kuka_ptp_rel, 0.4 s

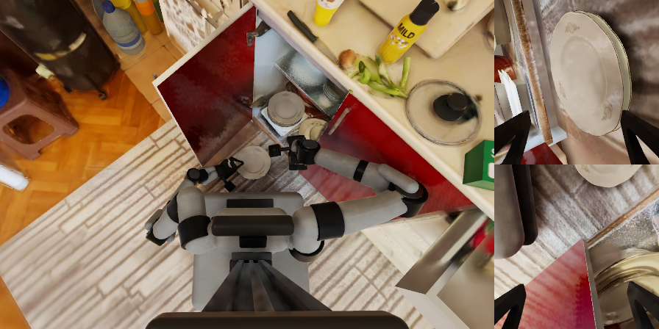R joints -73 73 -84 -139 6 54 -57, 305 -170 329, 0 0 -100, 100 4 0, 89. L joints 16 44 -19 -108 -84 -41 -6, 334 67 89, 35 -76 -55, -25 49 -83, 79. Camera -42 13 1354, 29 1 -96, 2 -100 0

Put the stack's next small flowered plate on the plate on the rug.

L: PTP_REL {A1 1.82, A2 7.05, A3 2.82, A4 -10.80, A5 9.70, A6 1.75, A7 -6.84}
L: GRIP(80.4)
